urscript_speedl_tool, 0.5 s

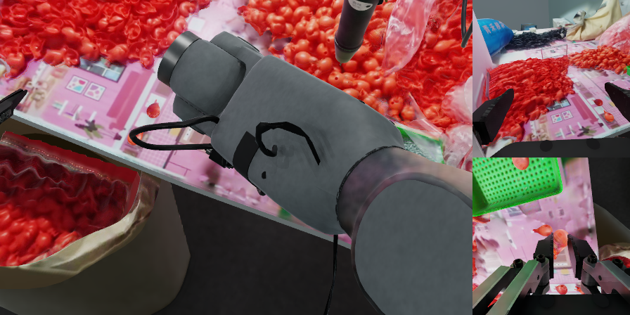R 4 886 351, 3 99 16, -57 15 -81, 19. L -308 780 426, 62 26 74, 77 -3 -64, 100. Camera 959, 0 93 36, 100 0 0

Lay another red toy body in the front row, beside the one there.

speedl(in_tool([-0.084, 0.081, -0.004, -0.01, -0.07, 0.83]), a=5) # right
rq_move(241) # right
speedl(in_tool([0.000, 0.000, 0.000, 0.00, 0.00, 0.00]), a=5) # left
rq_move(0) # left
